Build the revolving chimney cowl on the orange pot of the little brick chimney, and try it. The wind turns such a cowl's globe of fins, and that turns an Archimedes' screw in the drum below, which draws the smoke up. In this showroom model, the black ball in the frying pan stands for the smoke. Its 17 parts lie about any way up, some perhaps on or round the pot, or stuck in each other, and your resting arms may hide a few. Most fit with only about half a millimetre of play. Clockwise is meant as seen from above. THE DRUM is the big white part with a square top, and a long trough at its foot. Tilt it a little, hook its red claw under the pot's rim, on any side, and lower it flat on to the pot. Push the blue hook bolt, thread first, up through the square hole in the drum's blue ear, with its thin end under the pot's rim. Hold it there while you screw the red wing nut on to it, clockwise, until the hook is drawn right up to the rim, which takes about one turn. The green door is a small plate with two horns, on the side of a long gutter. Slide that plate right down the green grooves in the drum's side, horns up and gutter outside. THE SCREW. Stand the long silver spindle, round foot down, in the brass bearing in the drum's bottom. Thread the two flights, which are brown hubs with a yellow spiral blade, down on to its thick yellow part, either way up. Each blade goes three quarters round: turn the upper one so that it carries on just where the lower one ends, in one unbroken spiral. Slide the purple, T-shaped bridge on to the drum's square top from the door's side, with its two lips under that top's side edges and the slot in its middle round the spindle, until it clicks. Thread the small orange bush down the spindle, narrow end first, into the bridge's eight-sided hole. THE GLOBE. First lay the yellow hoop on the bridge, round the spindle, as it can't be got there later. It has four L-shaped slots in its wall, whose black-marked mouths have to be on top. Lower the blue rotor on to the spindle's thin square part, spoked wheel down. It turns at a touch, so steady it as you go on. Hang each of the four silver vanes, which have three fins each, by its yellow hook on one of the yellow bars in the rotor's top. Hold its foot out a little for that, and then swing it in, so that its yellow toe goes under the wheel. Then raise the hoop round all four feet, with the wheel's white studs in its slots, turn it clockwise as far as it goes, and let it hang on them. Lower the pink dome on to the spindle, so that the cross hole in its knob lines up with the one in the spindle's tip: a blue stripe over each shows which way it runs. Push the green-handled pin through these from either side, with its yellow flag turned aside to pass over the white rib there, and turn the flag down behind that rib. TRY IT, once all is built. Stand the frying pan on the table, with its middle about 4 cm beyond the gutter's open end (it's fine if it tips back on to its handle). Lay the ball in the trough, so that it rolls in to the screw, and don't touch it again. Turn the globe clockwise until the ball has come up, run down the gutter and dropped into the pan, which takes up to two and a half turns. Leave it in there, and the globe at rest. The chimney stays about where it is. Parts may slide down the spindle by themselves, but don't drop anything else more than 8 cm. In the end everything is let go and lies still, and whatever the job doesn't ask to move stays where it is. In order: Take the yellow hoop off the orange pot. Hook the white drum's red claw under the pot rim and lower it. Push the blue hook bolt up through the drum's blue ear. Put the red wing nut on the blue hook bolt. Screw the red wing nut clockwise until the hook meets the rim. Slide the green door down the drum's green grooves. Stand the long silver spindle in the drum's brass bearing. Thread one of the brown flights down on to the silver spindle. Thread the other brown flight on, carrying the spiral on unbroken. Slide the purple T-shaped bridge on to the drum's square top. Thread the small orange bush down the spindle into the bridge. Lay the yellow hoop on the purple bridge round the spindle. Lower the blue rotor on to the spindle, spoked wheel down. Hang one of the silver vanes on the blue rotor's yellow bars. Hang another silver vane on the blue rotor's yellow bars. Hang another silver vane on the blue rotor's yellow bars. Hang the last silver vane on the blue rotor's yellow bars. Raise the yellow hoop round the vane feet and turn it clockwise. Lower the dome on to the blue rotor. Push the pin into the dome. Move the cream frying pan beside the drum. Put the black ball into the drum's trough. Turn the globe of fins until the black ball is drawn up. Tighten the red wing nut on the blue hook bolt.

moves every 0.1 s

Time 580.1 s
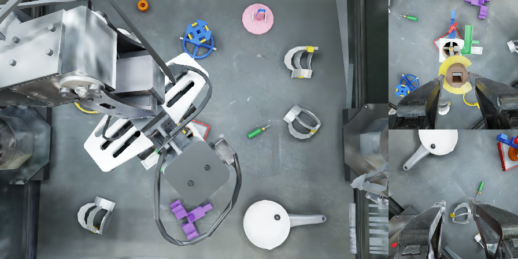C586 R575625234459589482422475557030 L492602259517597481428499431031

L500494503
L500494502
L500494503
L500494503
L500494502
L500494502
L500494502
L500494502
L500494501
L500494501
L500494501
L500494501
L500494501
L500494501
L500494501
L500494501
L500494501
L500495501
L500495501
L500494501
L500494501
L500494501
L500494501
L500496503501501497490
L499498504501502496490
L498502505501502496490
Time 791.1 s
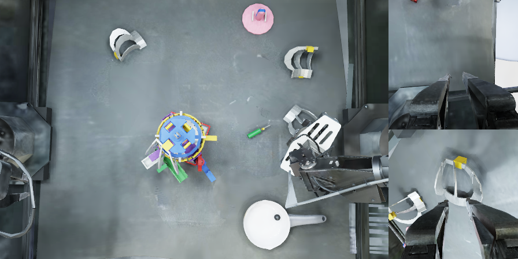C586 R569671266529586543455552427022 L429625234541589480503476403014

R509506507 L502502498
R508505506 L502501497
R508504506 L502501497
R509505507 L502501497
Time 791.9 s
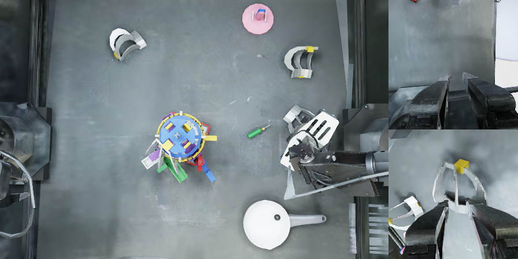C586 R570676269529586543455552427022 L429625234541589480503476403014

R507499504501500499478 L502501497
R508499504501501499478 L502501497
R507499503501501498491 L502501498
R506498503 L503501498
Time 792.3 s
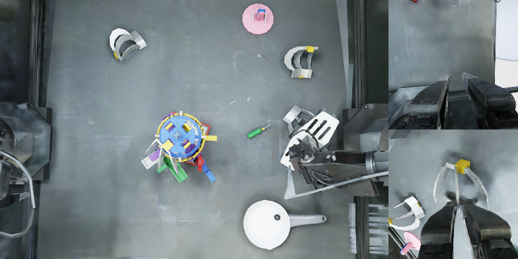C586 R570676269529585543455552427002 L429625234541589480503476403014

R507498503 L502501498
R506498503 L502501497
R506498503 L502501498
R506498503 L502501498
R506498503 L502501497
R506498503 L502501497
R506498502 L502501498
R507499503 L502501497
R506498502 L502501497
R506498502 L502501498
R506498503 L502501497
R506499503 L502500497
R506498502 L502501497
R506498502 L502501498
R506498503 L502501498
R505498502 L502501497
R506499502 L502501497
R506499502 L502501498
R506498503 L502501498
R506498503 L502501497
R506498502 L502501497
R506498503 L502501497
R506499503 L502501498
R506498502 L502501498
R506498502 L502501497
R506498503 L502501497
R506499503 L502501498
R504490500499502501499 L503501498
R502482497498503503499 L502501498
R499479491496505507499 L502501497
R495480487495508510499 L502501497
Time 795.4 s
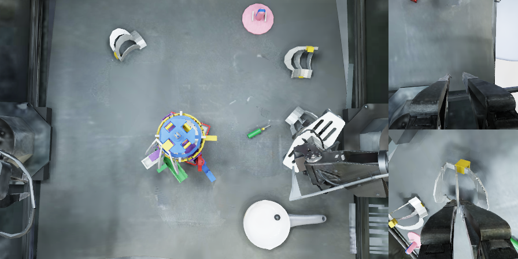C586 R570672268528587540451549428002 L429625234541589480503476403014

R493487481492512514499 L502501497
R492492476490515517499 L502501498
R489494471487518519499 L502501497
R488496468486520520499 L502501497
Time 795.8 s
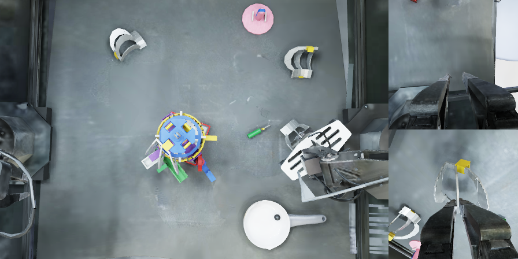C586 R565669258513596523427525437002 L429625234541589480503476403014

R487495467485521519499 L502502498
R486494467484521519499 L502501498
R485491468483522519499 L502501497
R485489469482522518499 L502501497
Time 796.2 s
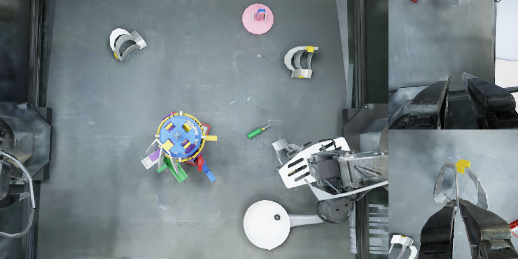C586 R559667248493600503409495458002 L429625234541589480503476403014

R484485471482523517499 L502501497
R483483472481523516499 L502501498
R482480474480523516499 L502501498
R482478476480524515499 L502501498
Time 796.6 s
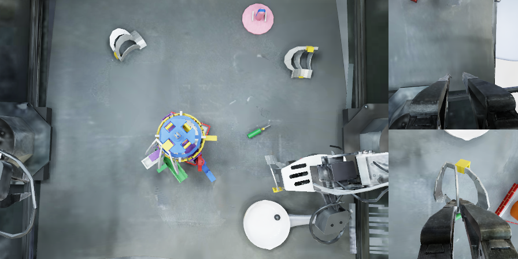C586 R551661239471595486405470490002 L429625234541589480503477403014

R481476477479524514499 L502500498
R480474478478523514499 L501501498
R476472480477522514499 L502500498
R471469482477523514499 L502500498
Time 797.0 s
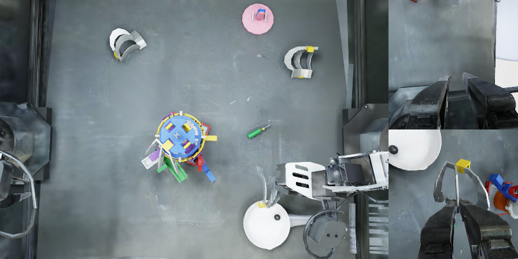C586 R542652232450583475414456526002 L429625234540589480503477403014

R468470485476524512499 L502500498
R466469486476523512499 L502500498
R463467490476524512499 L502500498
R462465494476524512499 L501500498
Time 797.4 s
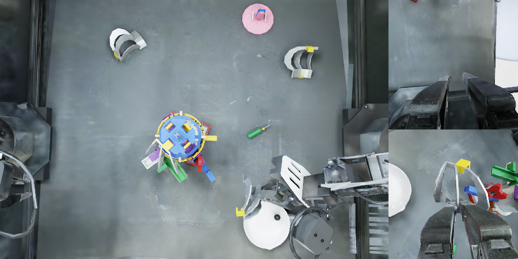C586 R531644228432567471433458561002 L430625234540589480503477403014

R463465498476524512499 L501500499
R464466502476525512499 L502500498
R467466506476525511499
R469467509476524511499 L501500498
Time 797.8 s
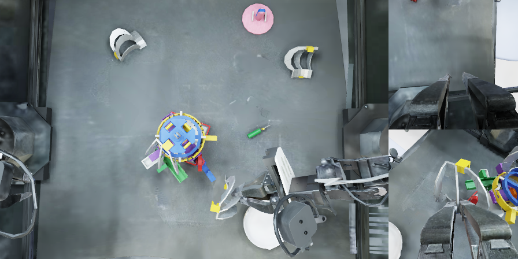C586 R520636229418553477457470585002 L430625234540589480503477403014

R471468514477525511499 L501500498
R474470516478524511499 L501500498
R478473518479524510499 L501500498
R481475519479523510499 L501500498
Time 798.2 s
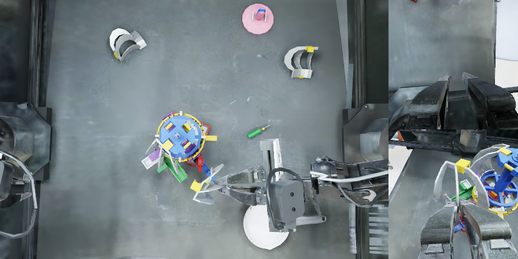C586 R511628236408538494491495599002 L430625234540589480503477403014

R484477519481521509499
R488479519483519509499 L501500498
R491481517486517508499
R493484515488515507499 L501500498
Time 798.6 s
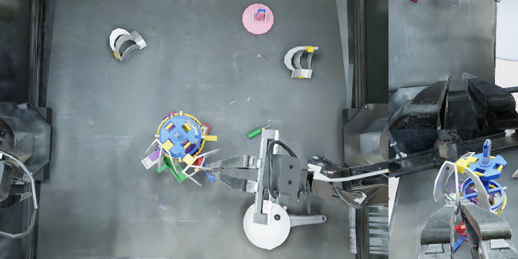C586 R507624243405531510515514598002 L430625234540589480503477403014

R495485512490512506499 L502500498
R496487510491510506499 L502500498
R497488505495505505499 L501499499
R498489501498502503499
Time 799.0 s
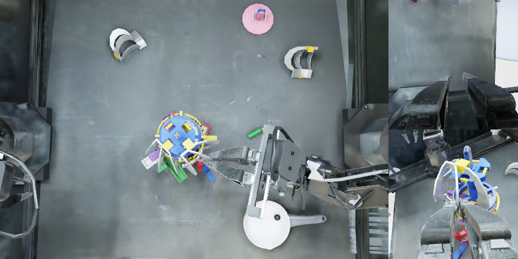C586 R505623247406529518525523594002 L430625234540589480503477403014

R499489498 L501499498
R500490498
R500491498 L501499498
R500491497
R499491498
R500490497
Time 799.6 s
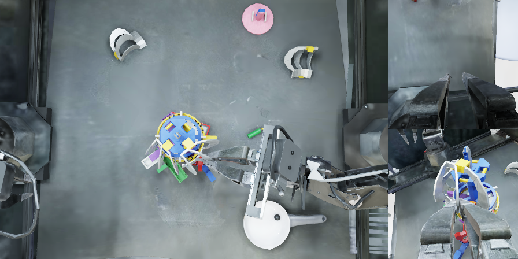C586 R505623247406529518526524594002 L430625234540589480503477403014

R500490497
R500490497
R500490498
R499491499
R499491500
